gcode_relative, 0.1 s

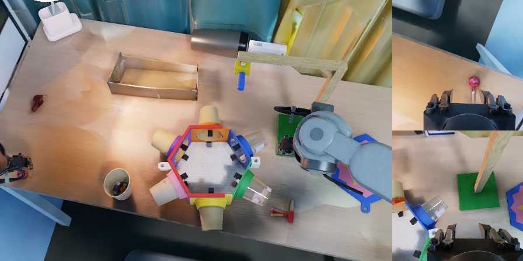R 515 -186 173, 31 0 -95, -1 -100 0, 45. L 375 515 69, 21 7 -98, -32 95 0, 52. Camera 120 -13 1089, 40 7 -91, 18 -98 0

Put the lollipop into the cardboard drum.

T1 G91 G1 X0.4 Y0.2 Z0.4 A0.0 B0.0 C0.0 S43.8
T2 G91 G1 X-1.6 Y2.0 Z-0.6 A0.1 B-0.1 C0.0 S52.0
